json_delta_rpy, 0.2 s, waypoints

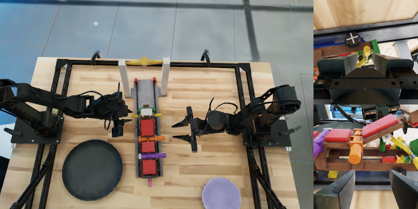R -16 -93 96, -7 96 -26, 100 7 1, 39. L 53 102 87, 16 -71 -69, 99 8 15, 31. Camera -307 -1 1037, 40 -1 -92, 1 -100 2

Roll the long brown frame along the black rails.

{"right": {"position": {"x": -14.2, "y": 1.0, "z": 2.2}, "rotation": {"roll": 0.2, "pitch": 0.7, "yaw": -0.3}}, "left": {"position": {"x": -1.8, "y": 6.2, "z": 3.2}, "rotation": {"roll": 0.2, "pitch": -0.1, "yaw": 0.2}}}
